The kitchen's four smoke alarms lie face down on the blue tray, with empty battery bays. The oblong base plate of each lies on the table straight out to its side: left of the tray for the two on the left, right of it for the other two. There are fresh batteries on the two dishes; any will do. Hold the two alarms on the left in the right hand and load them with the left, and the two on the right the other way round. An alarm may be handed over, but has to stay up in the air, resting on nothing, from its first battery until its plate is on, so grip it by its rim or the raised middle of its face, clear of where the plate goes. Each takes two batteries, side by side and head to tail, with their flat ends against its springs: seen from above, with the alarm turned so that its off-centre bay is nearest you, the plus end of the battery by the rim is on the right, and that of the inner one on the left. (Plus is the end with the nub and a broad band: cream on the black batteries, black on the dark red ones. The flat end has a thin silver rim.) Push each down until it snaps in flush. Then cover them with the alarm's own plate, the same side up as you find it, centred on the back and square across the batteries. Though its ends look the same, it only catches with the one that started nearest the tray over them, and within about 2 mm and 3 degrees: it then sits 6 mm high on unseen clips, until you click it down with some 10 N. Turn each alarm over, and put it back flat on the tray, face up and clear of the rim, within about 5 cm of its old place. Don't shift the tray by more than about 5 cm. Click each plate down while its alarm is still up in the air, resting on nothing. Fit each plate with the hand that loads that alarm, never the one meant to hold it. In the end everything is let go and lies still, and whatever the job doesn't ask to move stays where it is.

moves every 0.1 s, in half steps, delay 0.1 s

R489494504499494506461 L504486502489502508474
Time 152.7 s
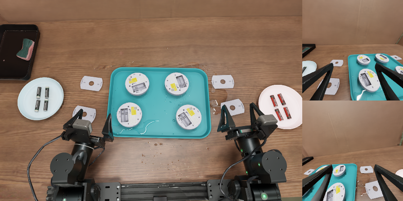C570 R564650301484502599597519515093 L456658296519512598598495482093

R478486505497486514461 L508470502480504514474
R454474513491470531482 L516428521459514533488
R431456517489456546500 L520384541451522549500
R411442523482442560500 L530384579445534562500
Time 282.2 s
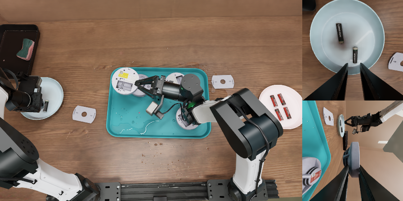C570 R484667323403503524494401489023 L392690311499599516600501497027

L504508496
L504504497
L503504499
hold
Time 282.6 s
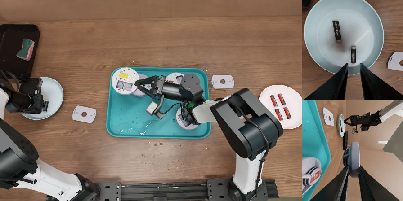C570 R484667323403503524494401489023 L392691311501599516600499497027

hold
hold
L498512499
L496522500497500501500
L497524496
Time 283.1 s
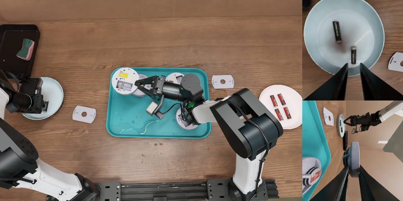C570 R484667323403503524494401489023 L392692311501599517600499497027

L497522496
L497518496
L497518496
L498518495
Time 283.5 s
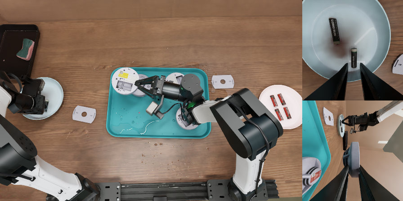C570 R484667323403503524494401489023 L392696311502599516600499497027

L498514495
L497514496
L497514496
L497512496
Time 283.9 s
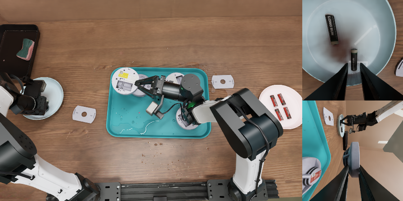C570 R484667323403503524494401489023 L392699311502599516600499497027

L498506495
L497502496
L497500496
L497500496
L497500496
L496500498498500504473
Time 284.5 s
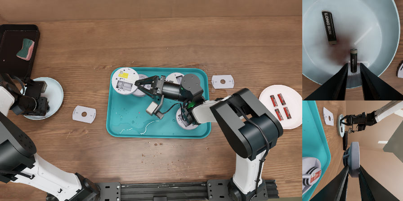C570 R484667323403503524494401489023 L392700311502599516600498497027

L496500498498500504473
L496500498499500502488
L498498499499500502488
L498498499499500502488
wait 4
L501474503
L504450504500502500490
L529408523501522507490
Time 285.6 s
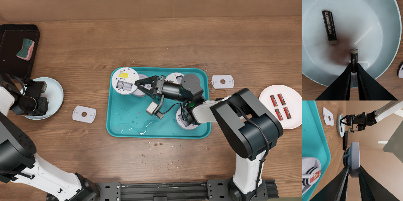C570 R484667323403503524494401488023 L393700310502599514600498497013

L547368550506540514490
L579354579514568522490
L605362590514588525490
L627382572511598523490
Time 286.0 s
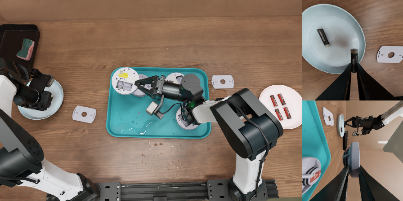C570 R484667323403503524494401488023 L403686313501600508597501475013

L635392557508602524490
L636388540510604525490
L638382532513606524490
L640382515513608524490
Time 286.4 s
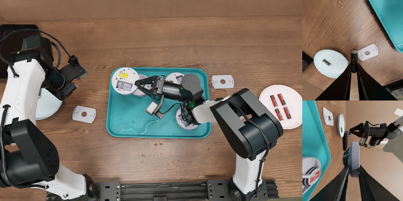C570 R484667323403503524494401488023 L428673319496600507569508428013

L640386505513608524490
L640404500512606521490
L640420502512604521490
L632452509514590518490
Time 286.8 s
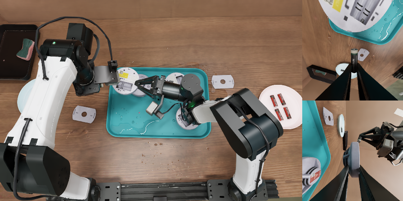C570 R484667323403503524494401488023 L449661318491599511523512404012

L622474515513578515490
L582488514509548509490
L550496516507524504490
L526498515504508500490
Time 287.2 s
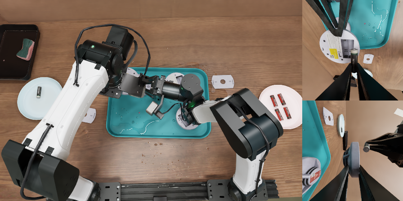C570 R484667323403503524494401488023 L469659317488598518477515404012

L514494512505504498490
L513490509
L514490507
L513490504
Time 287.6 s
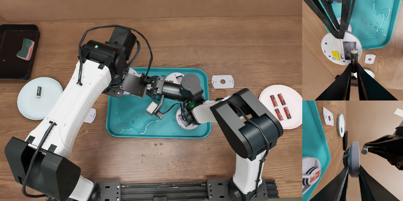C570 R484667323403503524494401488023 L470659318487597519476515404012

L513490504
L513490506
L510490507
L508492506
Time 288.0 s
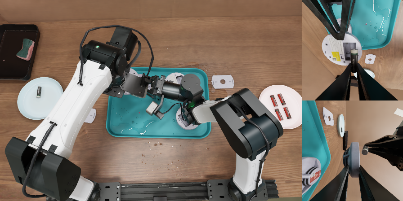C570 R484667323403503524494401488023 L471659318488597519475516404012

L505496503
hold
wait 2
L501508503496498498490
L500516504495498497490
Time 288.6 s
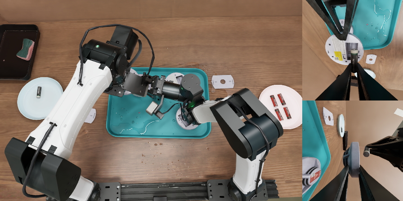C570 R484667323403503524494401488023 L471658319488597521475517405012

L498522504494498499490
L499522502494498499490
L501520498493498501490
L504520497493500501490
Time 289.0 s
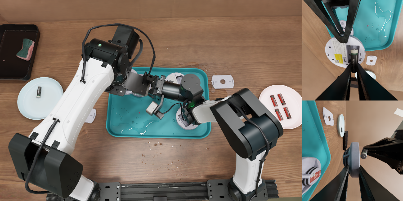C570 R484667323403503524494401488023 L472660320489598519475516405012

L504516497
L504512497
L504510496497498501490
L507512495
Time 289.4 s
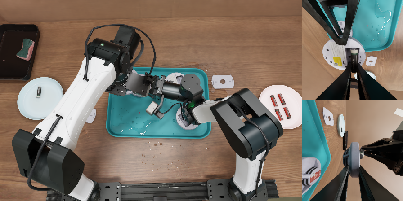C570 R484667323403503524494401488023 L472662320489598517474514404012

L504512496
L502516496495498502490
L502518496495496502490
L502518496494496504490
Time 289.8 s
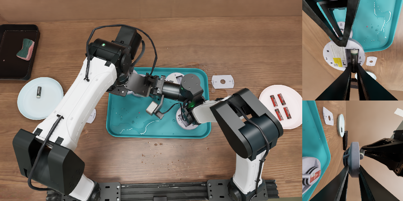C570 R484667324403503525494401488023 L473662320488598517474514405012

L502516496495496502490
L503512495
L505508494
L505508494
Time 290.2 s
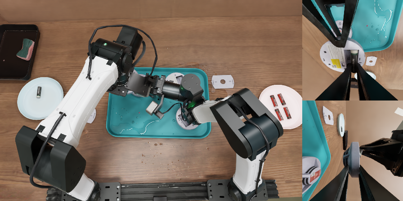C570 R484667324403503525494401488023 L472663320487598516474513404012

L505508494
L504508496
L504508496
L504506496
L504504496
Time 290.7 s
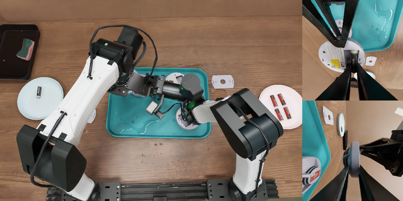C570 R484667324403503525494401488023 L472663320486598516475512404012

L506504496
L506504496
L504502496497502496514
L504502496498502499511
L504486497504502497508
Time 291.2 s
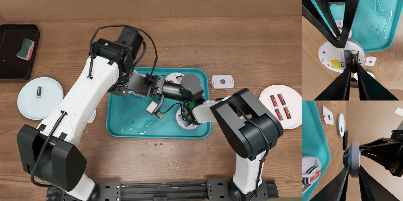C570 R484667324403503525494401489023 L473664320487598515475512404019

L490468502512500499500
L478458505510502485500
L470448503507504468500
L470452503507504472500
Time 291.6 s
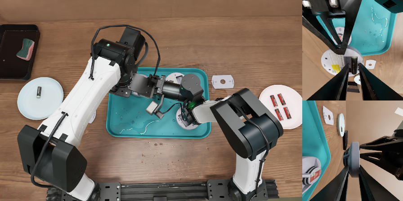C570 R484667324403503525494401488023 L476663319494599514475512404023

L474460503508504484500
L486470502509506495500
L483474503509502500500
L478474505509500504500
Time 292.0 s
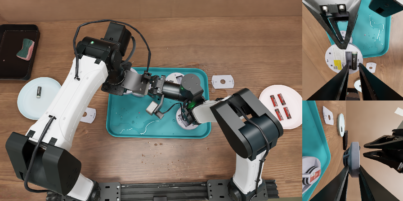C570 R484667324403503525494401488023 L475661319506599513475514404023

L475474506511500505500
L477476506511500505500
L479480505508498506500
L485492504504498504500
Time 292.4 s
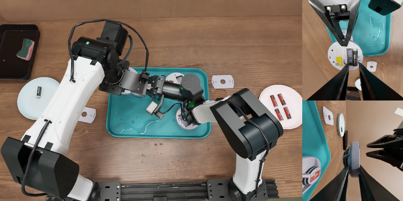C570 R484667324403503525494401488023 L474658319506599515474516405023

L491498505
L495500502
hold
hold
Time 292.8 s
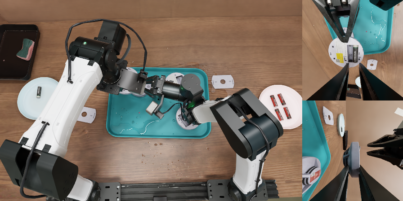C570 R484667324403503525494401488023 L472657319504598517474518405023

hold
hold
L498512499493500496485
L496526498487500494485
L499534502486502493494
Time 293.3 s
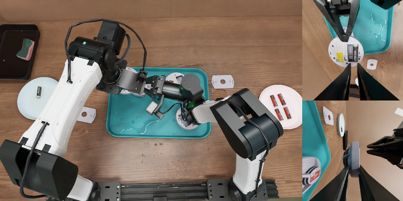C570 R484667324403503525494401488023 L471657319504598517475518405011

L506542501483502494500
L510552498481502497500
L508556497479502498500
L506562492478502500500
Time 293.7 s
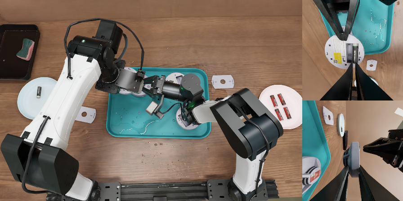C570 R484667324403503525494401488023 L471660320505599513475514404007

L505568489475502501500
L504578482472502502500
L504592478465502503500
R500494500 L504584478470502503500
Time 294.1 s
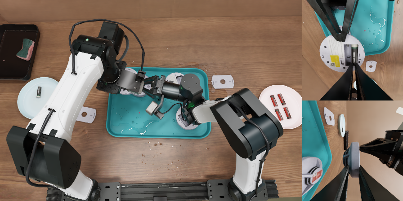C570 R484668324403504525493401490023 L470664320504600509475509404007

R500496500 L502568479474502503500
R500490500 L502560479477500502500
R500490500 L502560479477500502500
R500490500 L503540484484500501500
R500490500 L505520489492502498500
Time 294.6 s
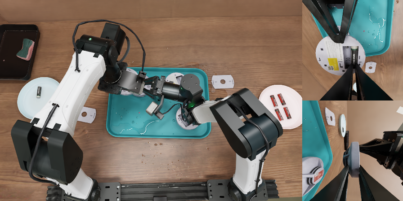C570 R484668324403505525492401490023 L471666320504600506475507403007

R500490500 L508498493499502497500
R500494500 L513480495505502494500
L512468495510502494500
R500506500 L512458495512502493500
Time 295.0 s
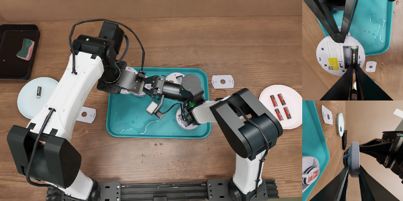C570 R484666324403501525495401487023 L471663320505599510475511404007

R500512500 L521452490519498507500
R502518501496502496490 L529452487522496520500
R501518503496502496490 L523470489515494519500
R502516501 L509488495509492513500
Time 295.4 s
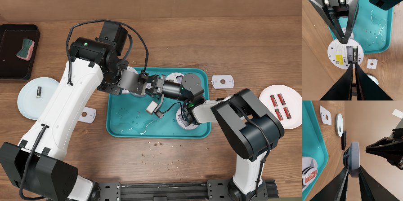C570 R484665324403501524495401487023 L473656318502598520473519406007

R502514501 L499498502504492506500
R502510501 L499500502501494503500
R502510501
R500510500 L504500500
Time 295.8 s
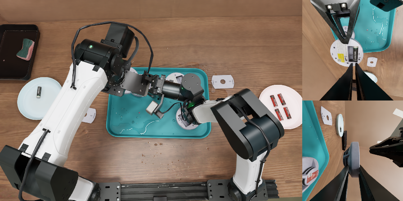C570 R484665324403502524495401488023 L474655318497597522474521406007

R500510500 L504500500
R500508500
R500510500
R500508500
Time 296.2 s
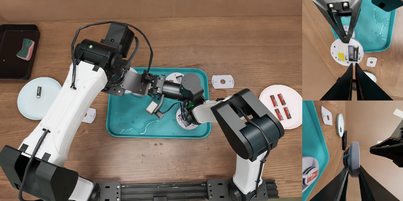C570 R484665324403502524495401487023 L473655318497597522476521405007

R500508500 L503502499
R500508500 L503504499
R500508500
R500508500
R500508500
R502506501
R502506501
R502504501
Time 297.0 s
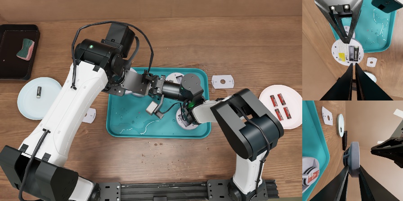C570 R484666323403502524494401488023 L474654318497597523476521405007

hold
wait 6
L476508504496488500500
L453512510495476497500
L403518521491446496500
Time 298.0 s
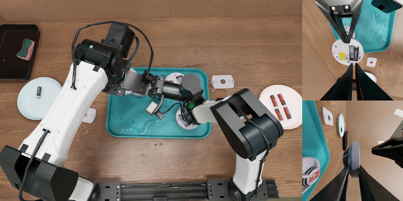C570 R484666323403503524494401488023 L474654318497597523476521405007

L362524528486420493500
L340528539485402490500
L343522552490394488500
L346524560495390488500
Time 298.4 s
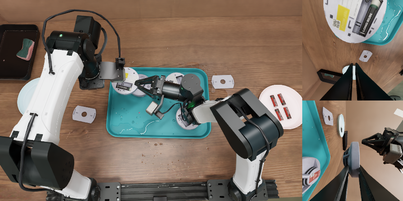C570 R484666323403503524494401488023 L450658323491599511517513402007

L347530561496388489500
L346540554495388491500
L344548546495388491500
L343556530496390494500
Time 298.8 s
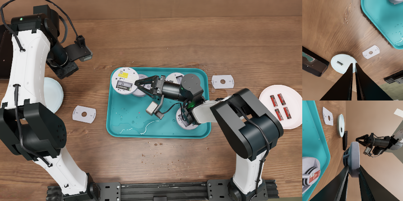C570 R484666323403503524494401488023 L424664332491600501568506427007

L340560517498390495500
L345568497496394496520
L348576488496398496520
L378586485494420495510
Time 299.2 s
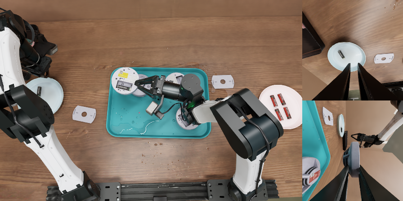C570 R484666323403503524494401488023 L398675334496600493596502474021

L404594486494438495500
L445580495494464495500
L468564502497482496500
L482536505501490498500
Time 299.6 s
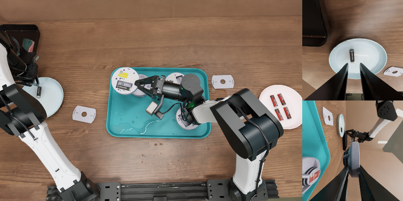C570 R484666323403503524494401488023 L384689332501599486600499503026

L487516505503494499500
L487508503503494499500
L486508502503494499500
L486510502503494499500
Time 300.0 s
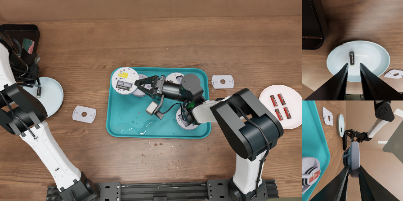C570 R484666323403503524494401488023 L383691332502599486600499504026

L487510500
L489510499
L494504499
hold
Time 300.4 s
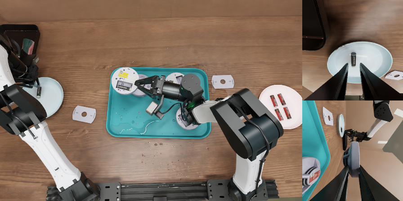C570 R484666323403503524494401488023 L382692332502599486600498505026

hold
hold
L503512499496500503500
L504522496494500504500
L509528491491502505500
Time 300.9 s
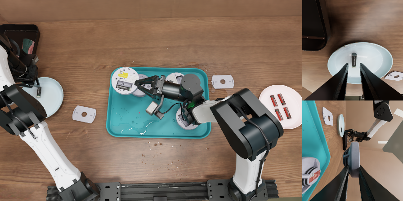C570 R484666323403503524494401488023 L382693333502599488600499507026

L512532486487502503500
L509526487488502501500
L506522492490502502500
L506524492489502499500
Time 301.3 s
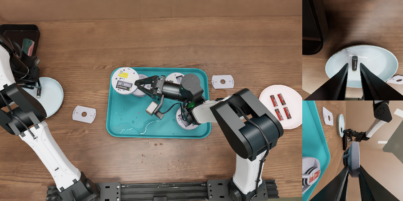C570 R484666323403503524494401488023 L381696332502599486600499508026

L505524494489504499500
L504520497491504500500
L504510497495504502500
L504504497494504504500
